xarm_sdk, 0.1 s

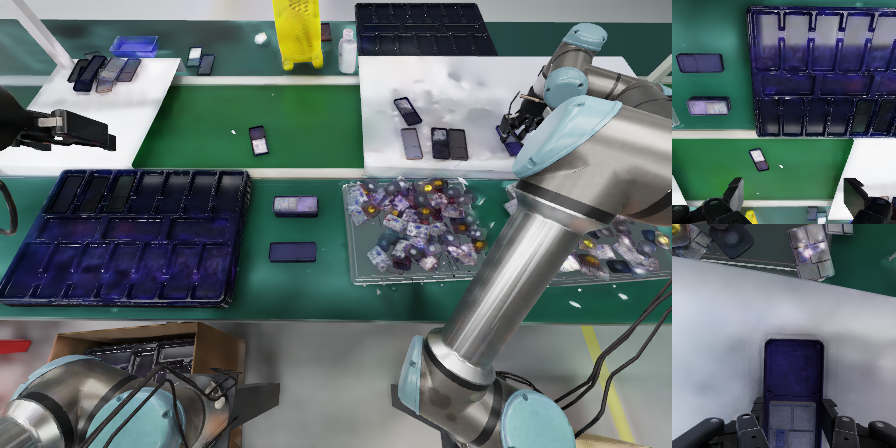R 742 -548 69, 0 0 -100, -14 99 0, 52. L 374 370 436, 49 1 -87, -1 100 0, 88. Camera 77 2 762, 46 0 -89, 0 -100 0
right.set_servo_cartesian([741.5, -548.3, 69.3, 179.8, -0.1, -171.9])
right.set_gripper_position(504)
left.set_servo_cartesian([374.5, 369.8, 435.5, 179.8, 29.5, -179.5])
left.set_gripper_position(850)

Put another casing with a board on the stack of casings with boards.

right.set_servo_cartesian([741.6, -548.3, 74.9, 179.9, 0.0, -171.9])
right.set_gripper_position(117)
